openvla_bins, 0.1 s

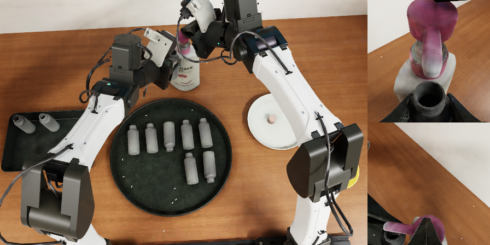R 4 -224 755, -70 -26 66, 57 -77 30, 0. L -28 -167 812, 58 -43 69, 77 56 -30, 30. Camera 891, -2 -37 -93

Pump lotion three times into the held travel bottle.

128 128 130 129 127 128 1 128 128 128 128 128 128 0
